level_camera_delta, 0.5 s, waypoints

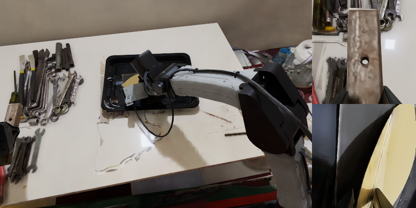R -28 579 430, -24 81 53, -35 -58 73, 20. L -366 444 192, -11 78 62, 98 0 18, 30. Camera 614, 1 85 53, 100 -1 0

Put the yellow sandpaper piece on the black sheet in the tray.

R520430470504500502502 L501500500501500500470
